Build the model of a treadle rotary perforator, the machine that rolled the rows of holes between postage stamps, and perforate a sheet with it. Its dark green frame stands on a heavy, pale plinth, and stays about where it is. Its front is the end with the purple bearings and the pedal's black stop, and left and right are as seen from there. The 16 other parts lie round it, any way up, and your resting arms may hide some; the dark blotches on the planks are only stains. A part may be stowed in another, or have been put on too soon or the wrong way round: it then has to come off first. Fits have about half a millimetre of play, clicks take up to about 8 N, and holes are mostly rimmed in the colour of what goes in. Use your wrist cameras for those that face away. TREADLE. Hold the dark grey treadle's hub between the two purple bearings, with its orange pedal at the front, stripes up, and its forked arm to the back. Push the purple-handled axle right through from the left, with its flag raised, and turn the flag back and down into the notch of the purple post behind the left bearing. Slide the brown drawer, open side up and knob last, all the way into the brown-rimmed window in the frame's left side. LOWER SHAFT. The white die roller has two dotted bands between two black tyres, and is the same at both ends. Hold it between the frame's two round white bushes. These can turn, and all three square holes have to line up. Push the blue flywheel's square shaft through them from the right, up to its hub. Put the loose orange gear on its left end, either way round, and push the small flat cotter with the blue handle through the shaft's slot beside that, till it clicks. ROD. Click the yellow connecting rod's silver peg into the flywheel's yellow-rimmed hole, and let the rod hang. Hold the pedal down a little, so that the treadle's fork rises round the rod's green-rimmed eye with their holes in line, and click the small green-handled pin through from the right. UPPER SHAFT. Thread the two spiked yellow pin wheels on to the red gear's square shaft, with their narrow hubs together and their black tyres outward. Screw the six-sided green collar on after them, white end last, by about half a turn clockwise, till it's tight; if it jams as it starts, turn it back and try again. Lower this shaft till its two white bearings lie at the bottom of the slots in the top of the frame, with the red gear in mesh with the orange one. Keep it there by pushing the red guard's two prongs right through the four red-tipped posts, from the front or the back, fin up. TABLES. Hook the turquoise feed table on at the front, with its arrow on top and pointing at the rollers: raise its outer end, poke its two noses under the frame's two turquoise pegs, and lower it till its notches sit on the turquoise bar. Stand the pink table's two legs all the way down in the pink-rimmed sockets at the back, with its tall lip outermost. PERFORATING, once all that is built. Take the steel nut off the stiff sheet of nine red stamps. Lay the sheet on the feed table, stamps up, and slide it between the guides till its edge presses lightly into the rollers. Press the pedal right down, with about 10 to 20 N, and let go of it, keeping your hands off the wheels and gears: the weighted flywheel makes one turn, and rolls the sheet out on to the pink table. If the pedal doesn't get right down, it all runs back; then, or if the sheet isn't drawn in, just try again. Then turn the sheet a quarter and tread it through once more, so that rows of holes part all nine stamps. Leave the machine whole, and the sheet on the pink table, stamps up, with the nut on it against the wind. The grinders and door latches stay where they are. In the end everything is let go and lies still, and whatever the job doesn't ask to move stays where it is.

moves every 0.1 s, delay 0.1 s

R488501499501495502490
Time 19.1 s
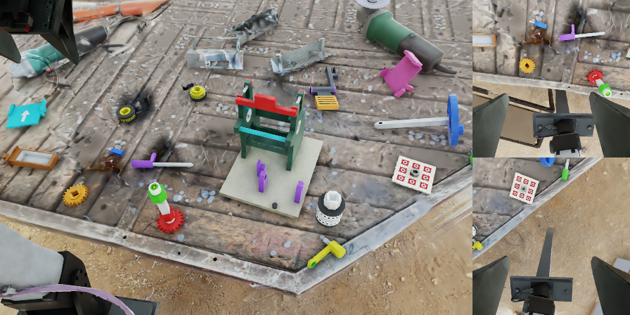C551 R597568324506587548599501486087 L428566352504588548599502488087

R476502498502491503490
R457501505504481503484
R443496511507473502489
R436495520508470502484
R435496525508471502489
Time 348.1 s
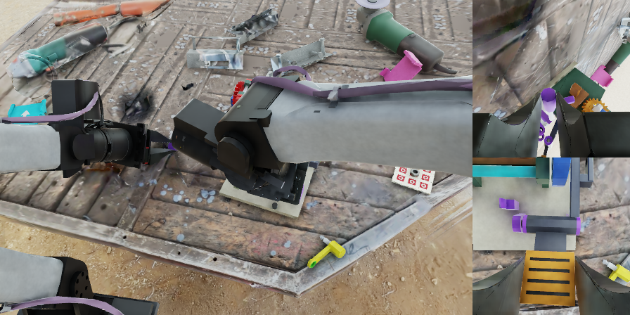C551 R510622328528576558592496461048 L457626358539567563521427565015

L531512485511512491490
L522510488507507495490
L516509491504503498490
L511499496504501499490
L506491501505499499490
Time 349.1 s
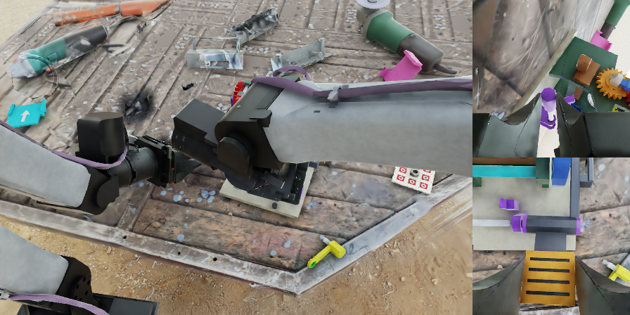C551 R510622328528576558592496461048 L470630353553553566521416550015

L498500502
L498499502
L498499502
L498499501
hold
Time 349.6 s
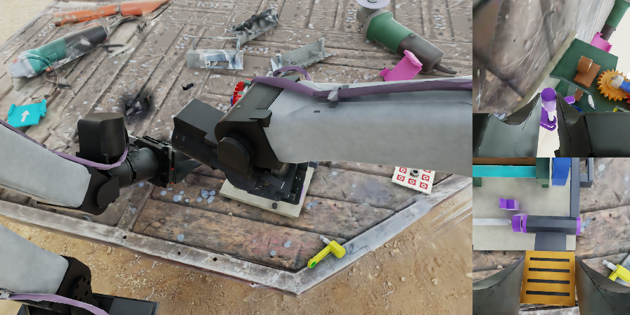C551 R510622328528576558592496461048 L470630354552553567521416550015

hold
L500498501
L500498501
hold
hold
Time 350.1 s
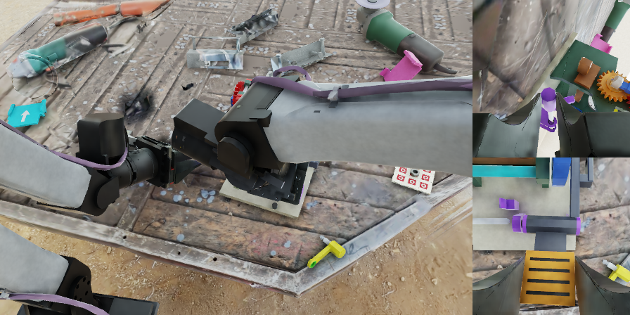C551 R510622328528576558592496461048 L469631354552553567521416550015

R499500500499499500490
R499501500
R499501501499498500490
R498502501499497501490
R499502500
hold
R500500499
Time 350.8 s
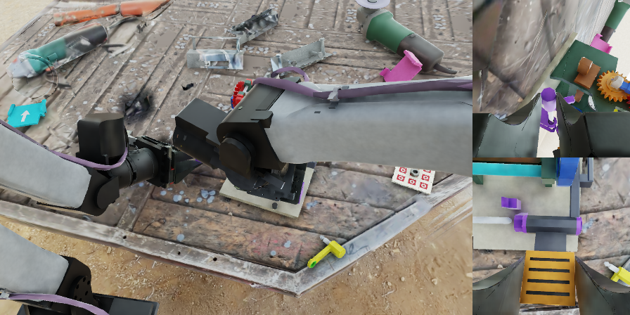C551 R509623328527577558593495464048 L469631354552553567521416550015

R499499500
hold
R499499501
hold
R498499501
R498500501
hold
R498500501
R498501501
R497501501
R497501501
R497501501
R497502501
R497502501
R497502501
R497503501
R497503501
R496503501
R496504501
R497505501501500499490
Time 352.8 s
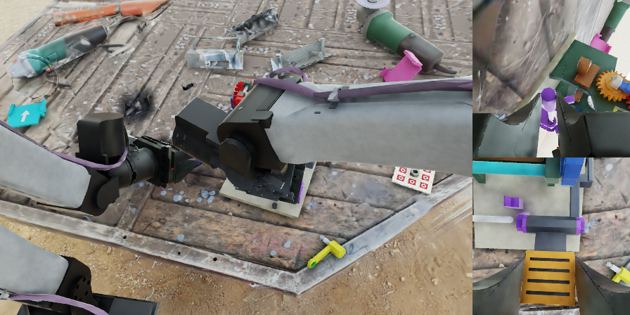C551 R508623329525577558593496464048 L469630354552553567521416550015

R498507500
R500509500504501499490
R502511499505501498490
R506513496506501497490
R508513493507500496490
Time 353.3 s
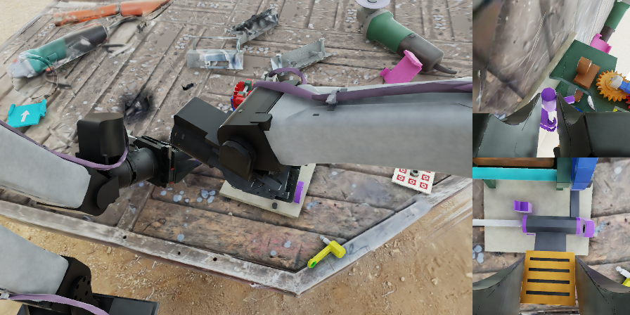C551 R507624331523575562593501464048 L469630354552553567521416550015

R508512492507500496490
R509512489505500496490
R508514490502500497490
R508515490500500497490
R508516490498499496490
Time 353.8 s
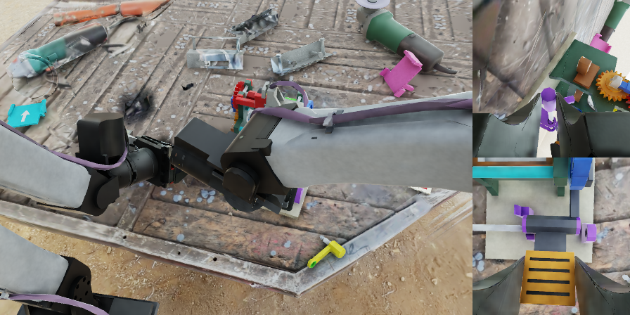C551 R507626331524568569593505463048 L470630354552553567521416550015

R508516491497499496490
R508516491497499495490
R508516490497499495490
R508516491497499495490
R508516491497499495490
R508516491497499495490
R500500500500500500490
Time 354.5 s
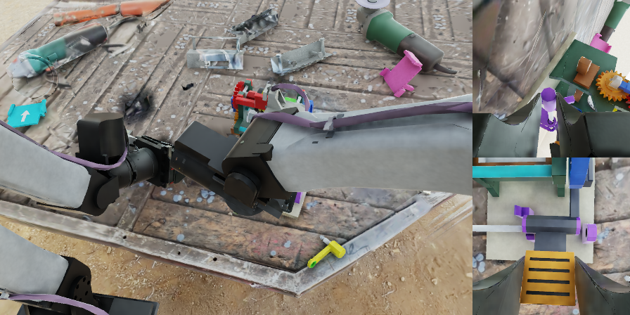C551 R507626331524567570592506462048 L470630354552553567521416550015

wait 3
R500501499
R500501498
R501501497499499501490
R501500496
R502501495
R503500494
R504500493498498501490
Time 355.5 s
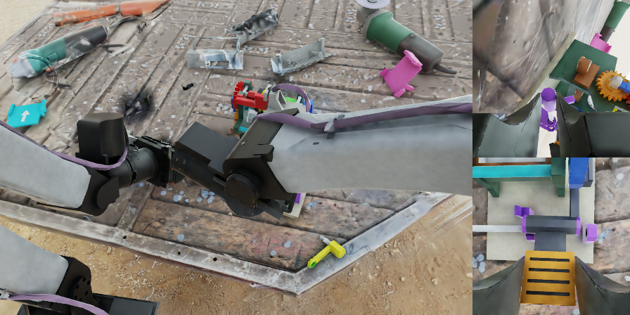C551 R507626331524567570592507462048 L470630354552553567521416550015

R504500493498498501490
R504500492498498501490
R504500493498498500490
R504500493497498500490
R504500493497498500490
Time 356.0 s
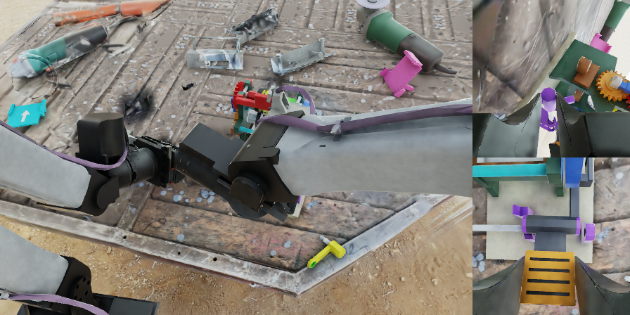C551 R507626331523567571592508463048 L470630354552553567521416550015

R504500493497498500490
R504500493
R504500494
R504500494
R503500495
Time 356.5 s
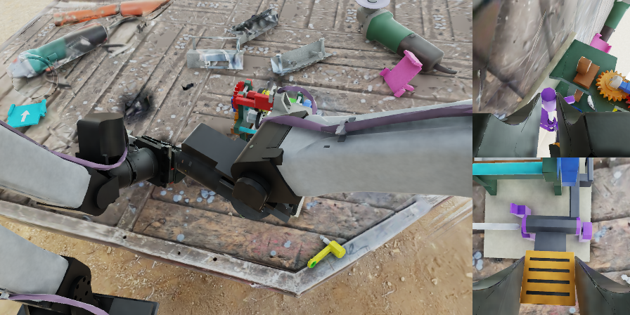C551 R508626330522568570593508463048 L470630354552553567521416550015

R502500497
R502501498
R502501499
R502501499
R502501499
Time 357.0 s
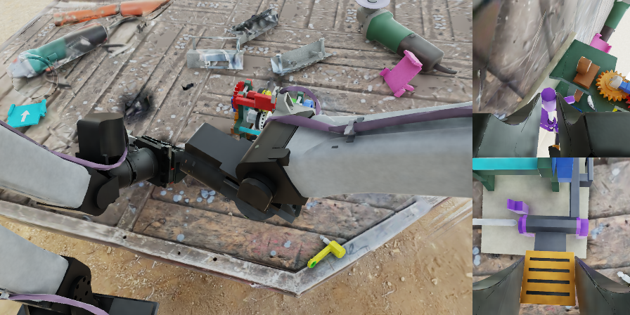C551 R508626329521569569593507464048 L470630354552553567521416550015

R501499501501501499490
R502498502
R502500503502501497490
R501502503501501496490
R500504504501501495490
R499506504500501494490
R499509504501501494490
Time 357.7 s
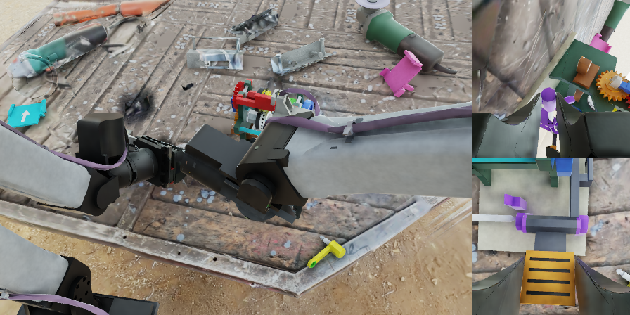C551 R508627328521570568593506465048 L470630354552553567521416550015

R499511504501501495490
R499510504501501496490
R499508504501501496490
R499507504502501497490
R499505504502501497490
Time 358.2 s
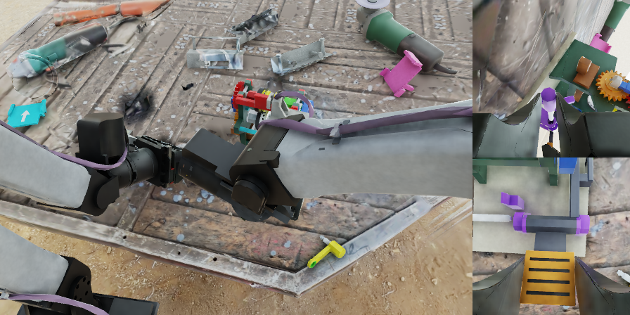C551 R508629328523570567593503465048 L470630354552553567521416550015

R500505503502501497490
R500505503501501497490
R500505503502501497490
R499504503502501498490
R499501502
R499499502
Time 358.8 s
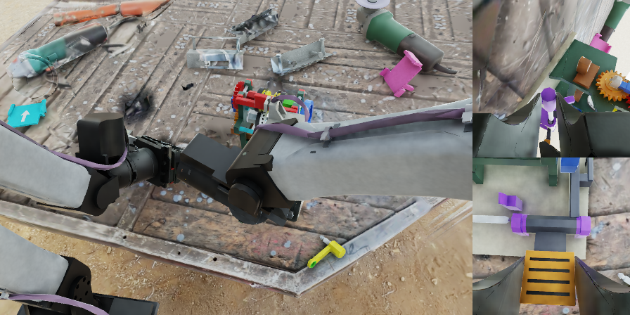C551 R509630329525569568593501464048 L470630354552553567521416550015

R499498501
R498498501
R498498501
R498498501
R498499500
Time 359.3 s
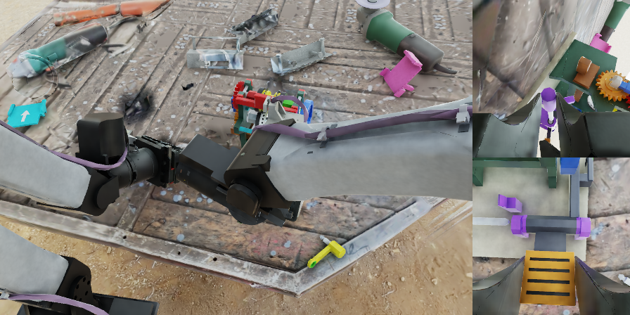C551 R509630329526569568593501464048 L470630354552553567521416550015

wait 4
L500500499
hold
L500499498499501500490
L500500498
L501500498
hold
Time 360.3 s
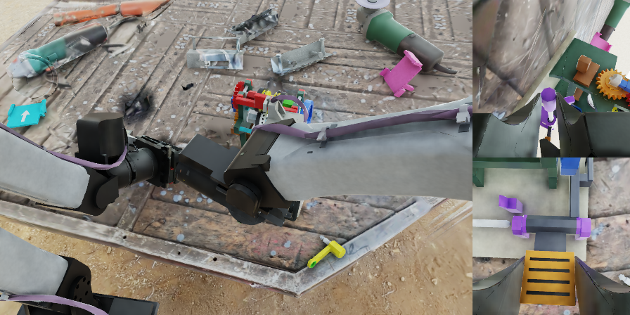C551 R509630329526568568593501464048 L470630353552553567521416550015

hold
L501500499
hold
L501500499
L502500499
L502500499
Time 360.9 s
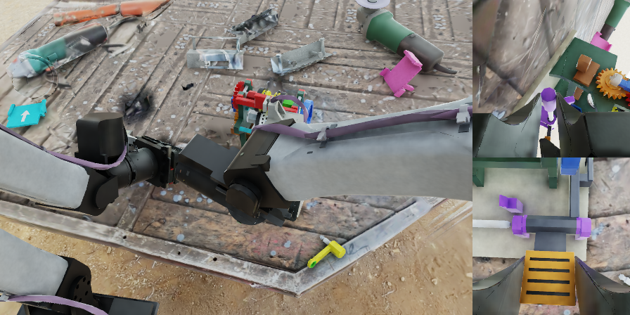C551 R508630329526568568593501464048 L470630353552553567521416550015

L502501499
L502501499
L502501499
hold
L500501500
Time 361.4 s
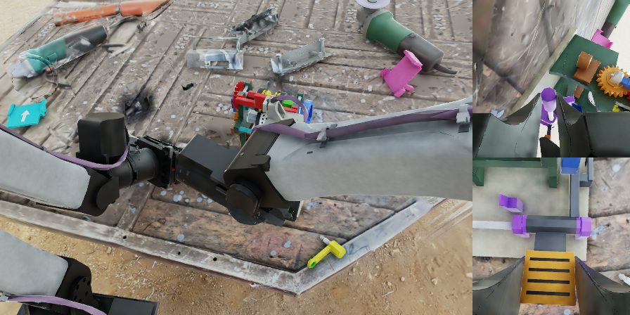C551 R508630329526569568593501464048 L471630353553553566521416550015

L500501500
hold
L501501500
hold
L501500499
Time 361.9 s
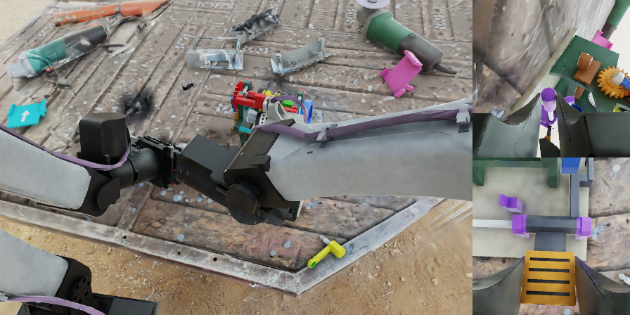C551 R508630329526569568593501464048 L471630353553553566521416550015

L502500498
L503500498
L505500496500501499490
L506500495
L508500493499502498490
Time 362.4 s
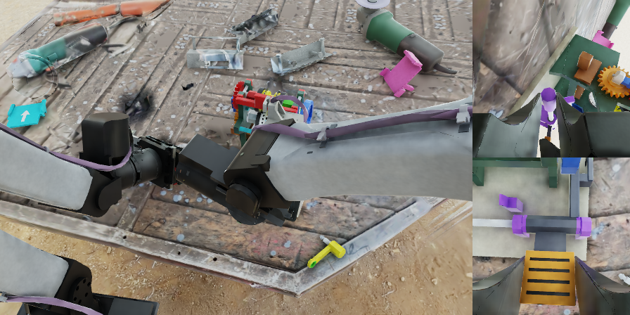C551 R508630329526569568593501464048 L472630353552553567522416550015

L509500492499503498490
L506500493498502497490
L507500492498503497490
L509500491498503497490
L509500491498503497490
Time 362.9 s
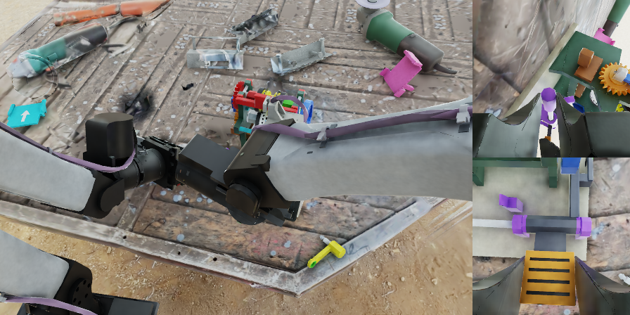C551 R508630329526569568593501464048 L474630352553553566523416549015

L510500490498503497490
L511500490498503497490
L513500489498503497490
L512500489497502497490
L511501490497501497490
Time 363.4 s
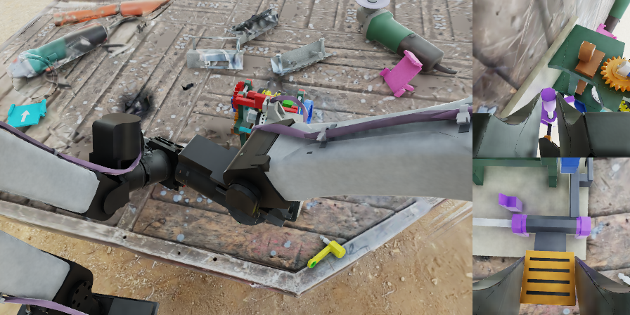C551 R508630329526569568593501464048 L477630351553553566524416548015

L511500490498501497490
L510500490498501497490
L511500490498502497490
L511500490498502497490
L512499490498502497490
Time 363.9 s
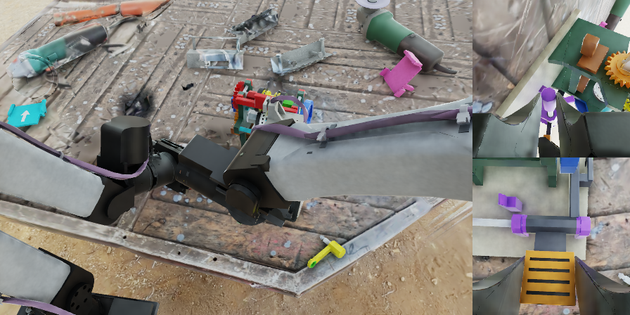C551 R509630329526569568593501464048 L480630349553553566523416549015

L513499490498502497490
L513499490499503497490
L513499491499503497490
L514499491499503497490
L515499490498503497490
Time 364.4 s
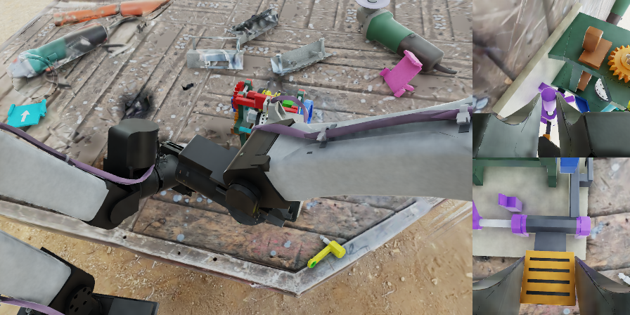C551 R509630329526569568593501463048 L482630348552553566522416550015

L516499490498503497490
L516499490499504497490
L516498490499504497490
L516499491499504497490
L517498490499505497490
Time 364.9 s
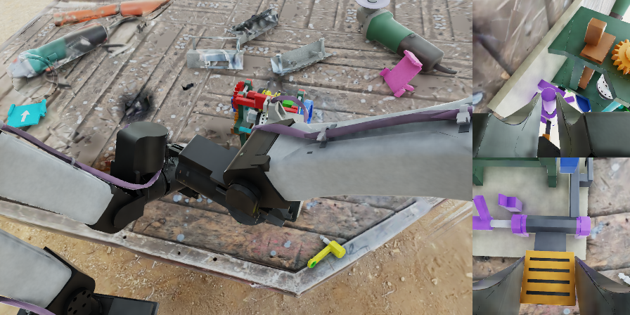C551 R509630329526569568593501463048 L485630347551553567522416550015

L517498490498505497490
L517498490498505497490
L518498490499506497490
L519497490499506497490
L519497490498507497490
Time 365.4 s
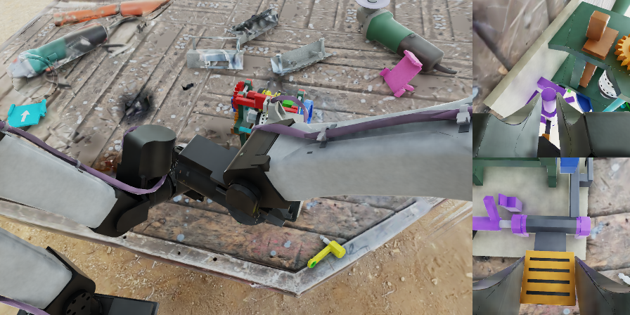C551 R509630329526569568593501463048 L487630346550553568521416550015

L519497489498508496490
L521496487498510496490
L520496488498510496490
L521495486498511495490
L523494484498513495490
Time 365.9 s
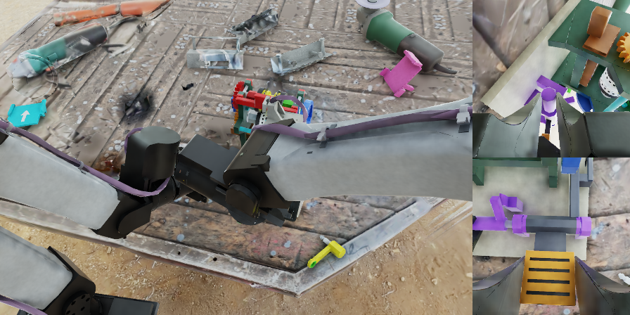C551 R508630329526569568593501464048 L488630345550553568521416550015

L525494482497514494490
L527493480497515494490
L527493480497516494490
L527492479497516493490
L526492480497516493490
L525493480497515493490
L525493480497515493490
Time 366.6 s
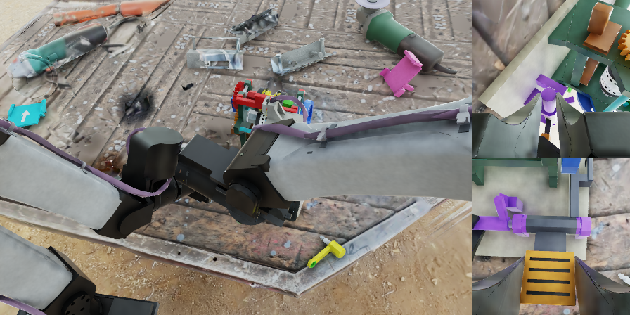C551 R508630329526569568593501464048 L489630345550553568521416550015

L524493480497515494490
L523493481497515494490
L523492481497515494490
L523492481497515494490
L523492481497515494490
L521492482497514494490
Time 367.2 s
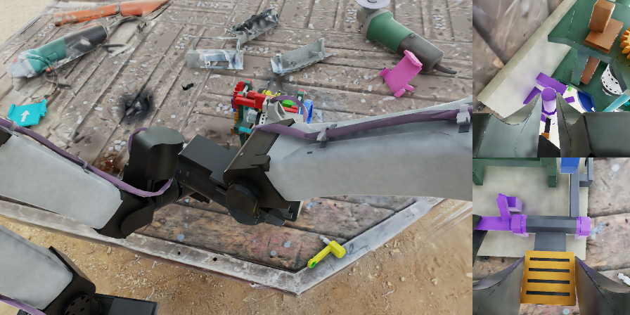C551 R509630329526569568593501464048 L490630345551553568522416550015

L521492482498514494490
L521492482498514494490
L520493482498514494490
R498501498498500501490 L520493482498514494490
R496502496497499502490 L521493482498514494490
R497501498498499501520 L520493482498514494490
R499499500500500500520 L520493482498514494490
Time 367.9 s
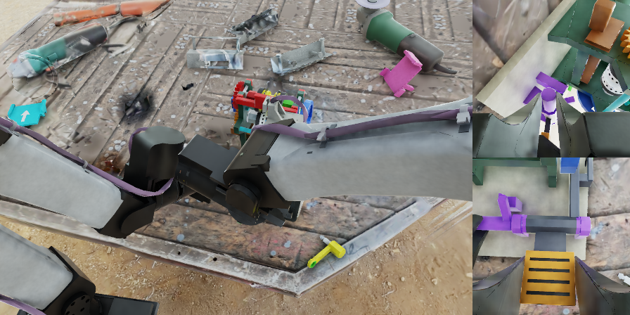C551 R509630329526569568593501464049 L490630345551554567522416550015

R493486498500499504518 L520493482498514494490
R486473496500499508500 L520493482498514494490
R485464491502499508500 L520493482497514494490
R484458486504500507500 L520493482497514494490
R492457476505497506486 L520493482498514494490
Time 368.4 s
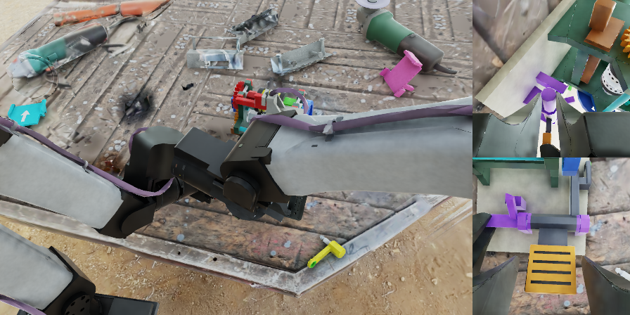C551 R507625327525570567593502464067 L490630345551554567522416550015

R500457471506495505486 L520492482498514494490
R514453469502489504480 L520493482498514494490
R526455469497484502488 L520493482498514494490
R539471475490479498483 L517489485498512493490
R545489479483475493489 L515484488499511493490
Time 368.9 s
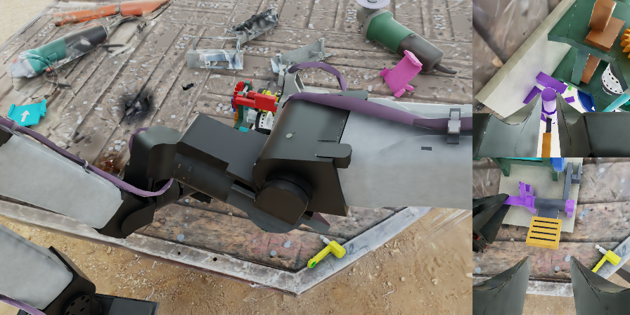C551 R511607316512569572596509475040 L490630345551553567522416550015

R544512480480470489489 L510486494497507496490
R539527479480465489495 L505488499496504498490
R532539475482459490500 L502489502494502500490
R528543474485456493500 L499490504492501502490
R521546473490453495500 L504493499488503502490
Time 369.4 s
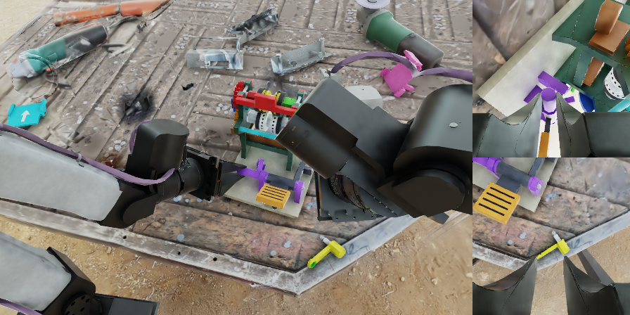C551 R528611310495580559600500507028 L490630345549561563524422557015

R516548472495452497500 L509498494485506502490
R509543476498458498500 L509497495484506502490
R504537482500466498500 L507497496483505503490
R499532490498477498500 L507497496481505503490
R498530494495485496500 L507497496481505503490
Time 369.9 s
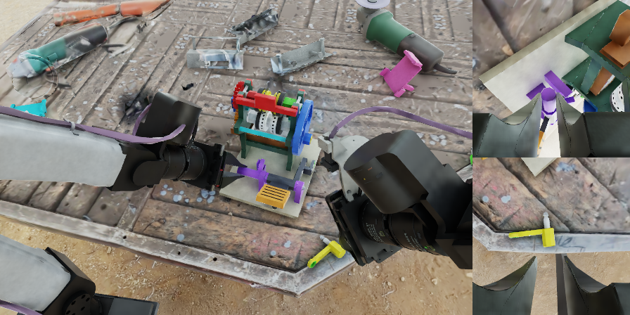C551 R534627305471581551586499550028 L491630345542577547530439573015

R497523496495491497500 L507497496480505503490
R498519495495494498500 L507497496478504503490
R500512495496496499500 L507497496478504503490
R500509495497497499500 L507497496478504502490
R501508495497497500500 L507497496483503500490
